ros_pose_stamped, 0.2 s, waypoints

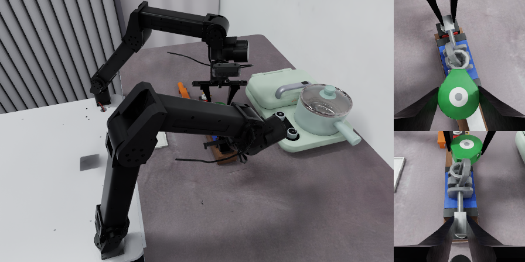R 367 -119 106, 3 75 -67, 100 -4 0, 15. L 382 0 125, -13 -49 -86, -96 27 -1, 50. Camera 136 -619 687, 19 68 -71, 96 -27 -1
right_pose: {position: {x: 0.3671, y: -0.1185, z: 0.1062}, orientation: {x: -0.658, y: -0.633, z: -0.295, w: 0.282}}
right_gripper: {position: 0.0149}
left_pose: {position: {x: 0.3820, y: 0.0004, z: 0.1247}, orientation: {x: 0.582, y: -0.769, z: 0.164, w: 0.207}}
left_gripper: {position: 0.0496}

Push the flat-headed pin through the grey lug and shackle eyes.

right_pose: {position: {x: 0.3672, y: -0.1352, z: 0.1063}, orientation: {x: -0.661, y: -0.631, z: -0.293, w: 0.280}}
right_gripper: {position: 0.0000}
left_pose: {position: {x: 0.3818, y: 0.0061, z: 0.1228}, orientation: {x: 0.587, y: -0.769, z: 0.154, w: 0.202}}
left_gripper: {position: 0.0382}
